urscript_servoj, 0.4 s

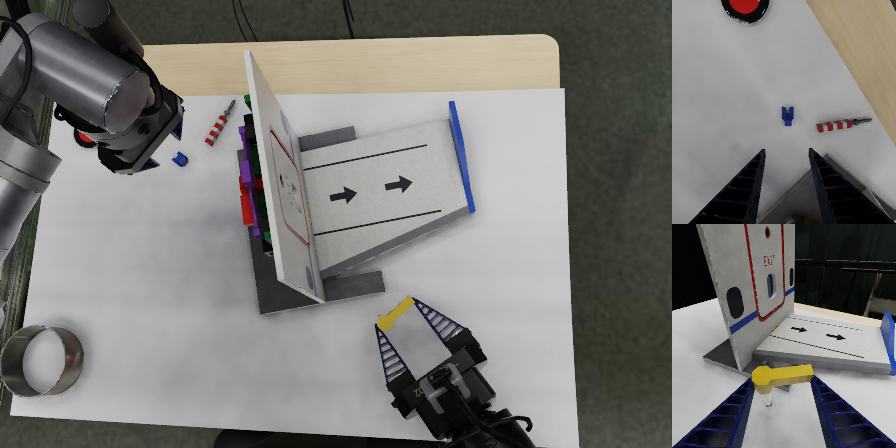R joints 20 -35 33 -72 0 -50 -79, 201 -179 78, 79 58 -18, 59 -81 -1, 56. L joints -44 12 -21 -68 16 93 7, 425 147 90, 10 14 -98, 81 -59 0, 45. Camera 155 -203 856, 21 13 -97, 3 -99 -13
servoj([0.3544, -0.6124, 0.5809, -1.2589, -0.0035, -0.8719, -1.3822]) # right
rq_move(118) # right
servoj([-0.7725, 0.2179, -0.3746, -1.1816, 0.2870, 1.6245, 0.1218]) # left
rq_move(144) # left

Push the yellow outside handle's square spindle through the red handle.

servoj([0.4346, -0.6697, 0.5712, -1.3962, -0.0231, -0.7234, -1.3729]) # right
rq_move(129) # right
